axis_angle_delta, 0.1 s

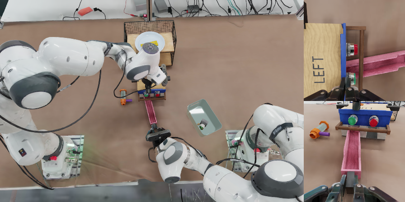R 105 -3 19, 84 15 -52, 19 -98 2, 15. L 302 31 115, -3 5 -100, -100 -4 3, 0. Camera -185 17 1055, 40 -1 -91, -4 -100 -1

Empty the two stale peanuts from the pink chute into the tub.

right position: 0.7 0.3 0.0; rotation: 0.74 -0.58 0.34 0.7; gripper: 0.0
left position: 0.0 0.1 -0.8; rotation: 1.00 -0.10 0.01 0.3; gripper: 0.0
